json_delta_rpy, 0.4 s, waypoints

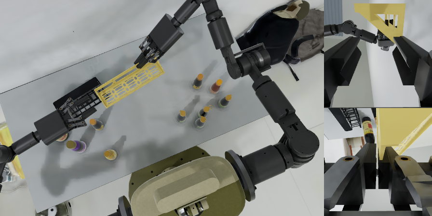R 500 -39 374, -24 79 -56, -97 -15 19, 2. L 424 189 376, 16 -99 1, 98 16 -14, 38. Camera 121 34 1503, 17 -7 -98, -39 -92 0

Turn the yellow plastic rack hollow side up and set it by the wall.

{"right": {"position": {"x": 86.3, "y": -19.6, "z": -124.8}, "rotation": {"roll": 5.0, "pitch": -3.1, "yaw": -14.9}, "grip": 0.00}, "left": {"position": {"x": -0.8, "y": 0.1, "z": 0.7}, "rotation": {"roll": 0.0, "pitch": 0.0, "yaw": -0.1}, "grip": 0.51}}
